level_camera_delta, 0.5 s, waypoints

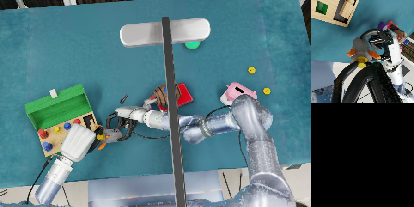R -138 1264 364, -65 37 -67, -67 13 73, 44, tips -12 90 124, -24 127 146, -25 78 85, -39 80 71, -56 81 63. L -179 1211 343, 73 66 17, 39 -61 69, 14, tips 29 96 116, 53 112 138, 40 78 77, 54 79 64, 69 81 54. Camera 1331, 0 94 35, 100 0 0

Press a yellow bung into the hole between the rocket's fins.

R496496497500499502456t500500500i500500500m500500500 L499498500500500500514t500500500i500500500m500500500
